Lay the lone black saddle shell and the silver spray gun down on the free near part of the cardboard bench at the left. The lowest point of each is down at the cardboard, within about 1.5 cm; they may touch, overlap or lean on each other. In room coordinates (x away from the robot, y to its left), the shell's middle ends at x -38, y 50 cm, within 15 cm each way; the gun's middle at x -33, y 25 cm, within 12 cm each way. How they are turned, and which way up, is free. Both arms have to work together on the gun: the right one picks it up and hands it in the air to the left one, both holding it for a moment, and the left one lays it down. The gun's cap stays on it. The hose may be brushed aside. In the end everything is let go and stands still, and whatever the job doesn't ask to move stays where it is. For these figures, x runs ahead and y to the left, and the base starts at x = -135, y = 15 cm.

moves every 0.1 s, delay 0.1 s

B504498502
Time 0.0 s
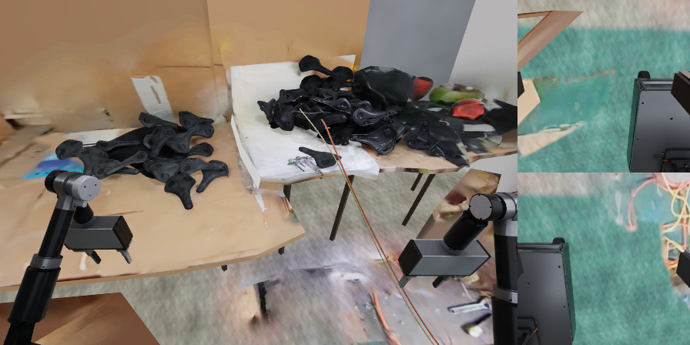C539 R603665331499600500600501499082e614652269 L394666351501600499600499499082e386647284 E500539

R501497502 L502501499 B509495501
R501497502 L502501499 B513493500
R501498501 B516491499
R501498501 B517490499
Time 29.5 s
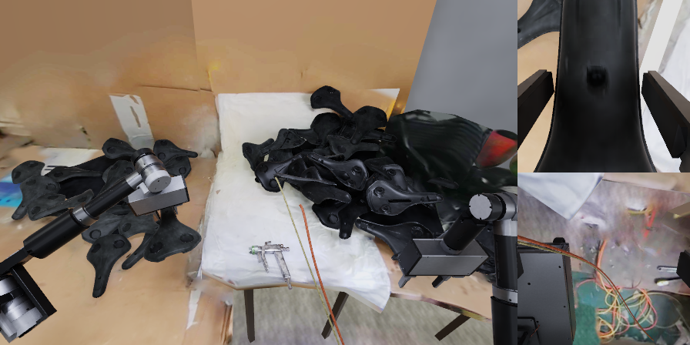C539 R603665332499600501600501499082e614652269 L424658387488595528592500539049e372620311 E500539

hold
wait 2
L497505499500501500490e496502497
L490521496499505499490e486508487
L479540491498510498490e473515475
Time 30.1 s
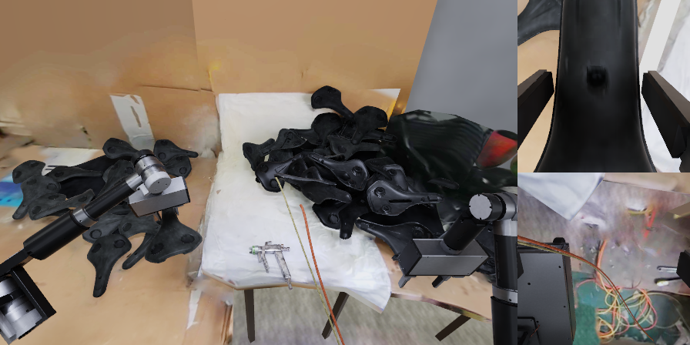C539 R603665332499600501600501499082e614652269 L424661386490595529594499535049e368622307 E500539

L467556484498514499490e461519463
L459565476498516499490e454518453
L454567468498518499490e450513446
L451565461499520500490e448506443
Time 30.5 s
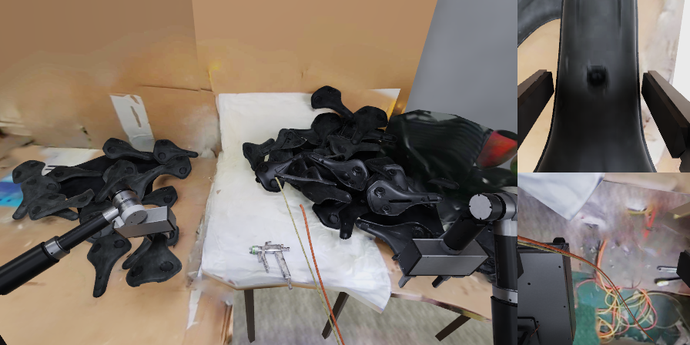C539 R603665332499600501600501499082e614652269 L409687378500596528599497510049e351628291 E500539

L451557457500521501490e450498443
L453548456501521502490e455491447
L458539458501520502490e461486453
L467528463501517502490e469484463
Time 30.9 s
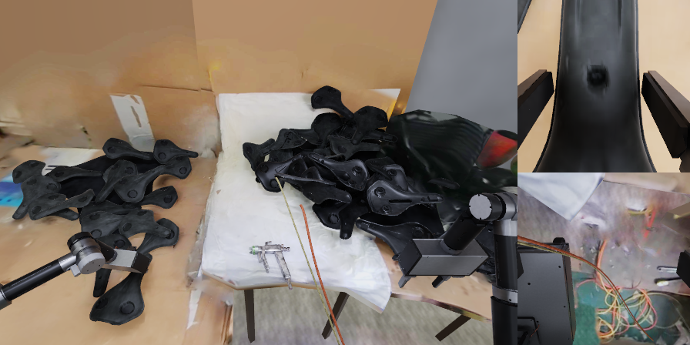C539 R603665332499600501600501499082e614652269 L389709360509595529597498474049e331626269 E500539

L476518472502512502490e477485474
L486510483501507501490e486490485
L494504493e495496495
L498500498
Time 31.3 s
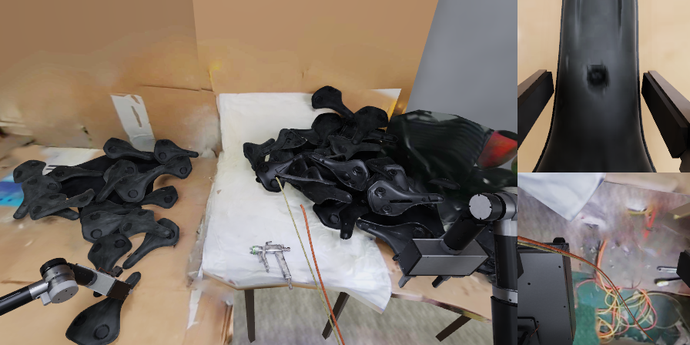C539 R603665332499600501600501499082e614652269 L384713354511595529594500465049e325622261 E500539

hold
hold
hold
L500506501
L501512501
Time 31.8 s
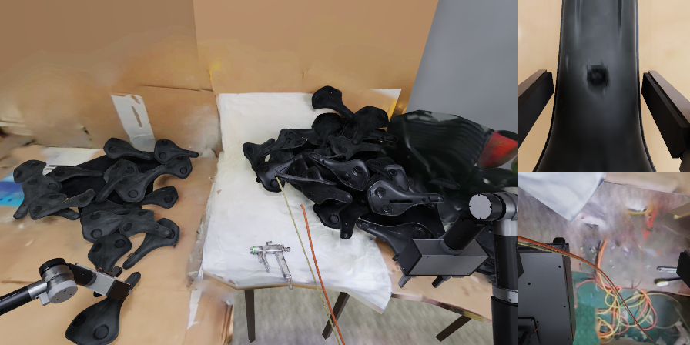C539 R603665332499600501600501499082e614652269 L383714355511595530594500465049e325623261 E500539

L501512500
L501509500
L500507500
L500504500500500501527
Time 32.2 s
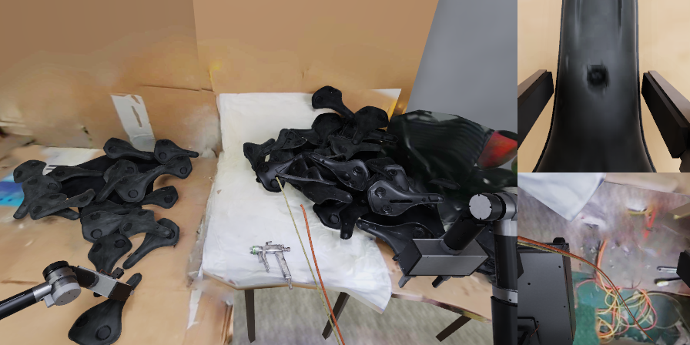C539 R603665332499600501600501499082e614652269 L383717355511595530594500466049e326624261 E500539

L501501499500500501527
L501500499500500500516
hold
hold
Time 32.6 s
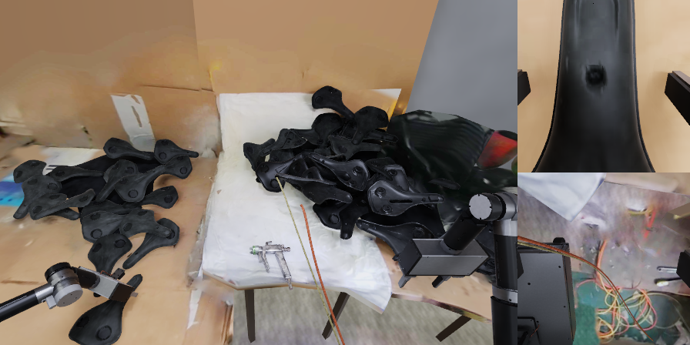C539 R603665332499600501600501499082e614652269 L384718355510595530594501465075e327624263 E500539

hold
L504479509
L508459519
L518455523497506502484
L526457522493511504484
L531457524492512505494
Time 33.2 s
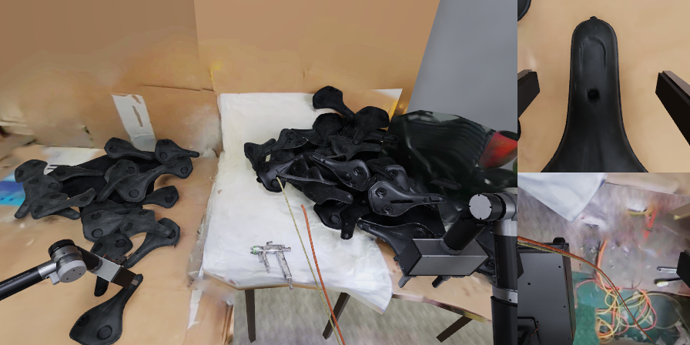C539 R603665332499600501600501499082e614652269 L392700362508598520590502456061e332620277 E500539

L535459522491513504500
L534460521491513504500
L534460522492513505500
L520476513496508503500
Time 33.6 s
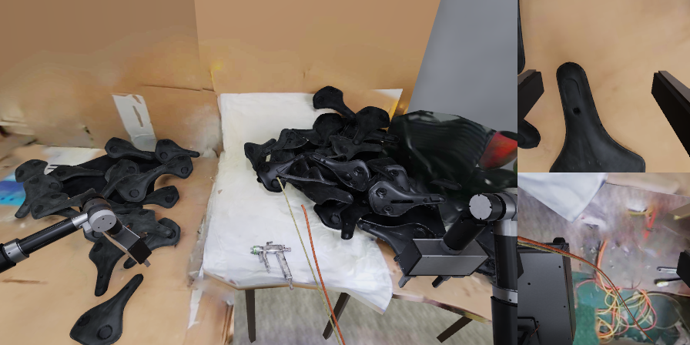C539 R603665332499600501600501499082e614652269 L404686369504600506581501441060e341617294 E500539

L508491506
hold
hold
hold
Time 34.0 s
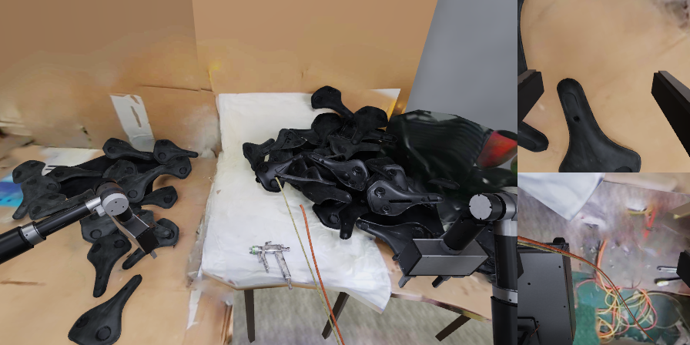C539 R602665332499600501600501499082e613652270 L407683370504600506579501439060e345615300 E500539

R495501503e498499502
R482505513500497502500e493498508
R464509525499494504500e486496516
R446512534499492505500e479493524
R431514538499490505500e474489529
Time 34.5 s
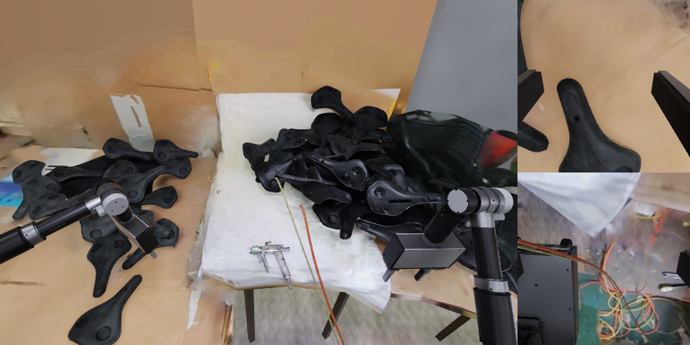C539 R589669342495600500600505506082e608650276 L407683370504600506579501439060e345615300 E500539

R420515539498490505500e471486533
R414515537498490504500e468481536
R413517532498490502500e466478536
R415517528499491499500e465475535
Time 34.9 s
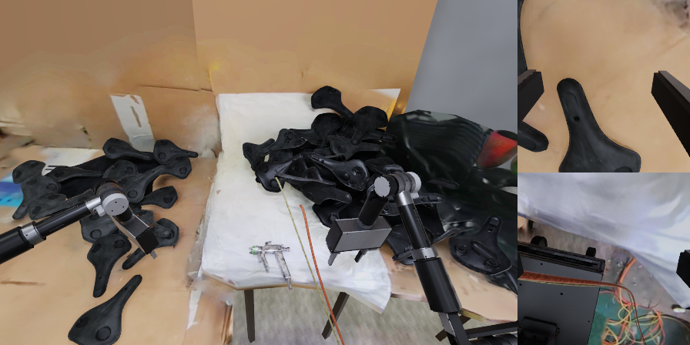C539 R548678360489599496597512522082e594641292 L407683370504600506579501439060e345615300 E500539

R424518523500493497500e467473533
R434517520501495496500e469471530
R449516518501497495500e471471526
R463514518502499495500e474473521
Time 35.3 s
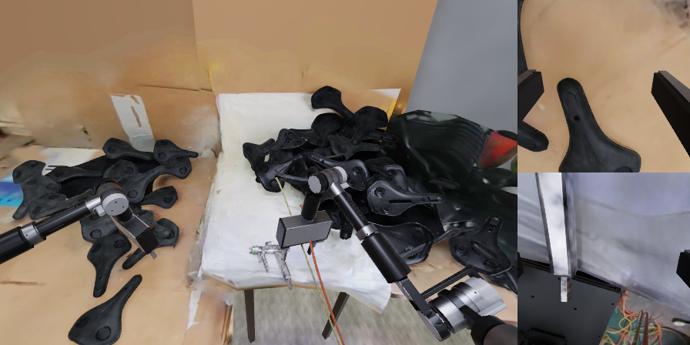C539 R522686369494600497596506528082e582631303 L407683370504600506579501439060e345615300 E500539

R476510516503500495500e480477516
R485507513502501496500e485482512
R492503509501501497500e490488507
R497500503e496495503
